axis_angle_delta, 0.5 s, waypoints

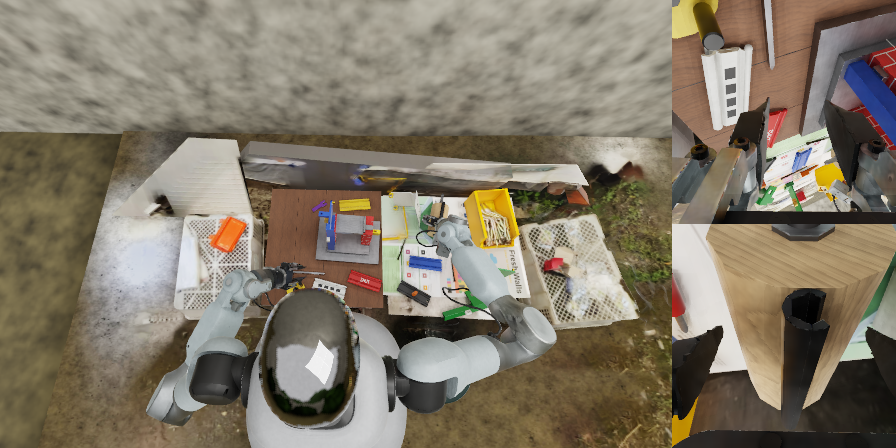R 540 -431 37, 49 -11 -87, 24 97 1, 88. L 299 92 112, 30 -55 -78, 92 -6 39, 34. Camera 63 -34 1337, 33 1 -94, 3 -100 0

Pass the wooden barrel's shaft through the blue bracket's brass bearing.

right position: 0.4 0.0 0.1; rotation: 0.18 -0.68 0.71 0.5; gripper: 5.2
left position: 0.0 0.0 0.0; gripper: 3.5
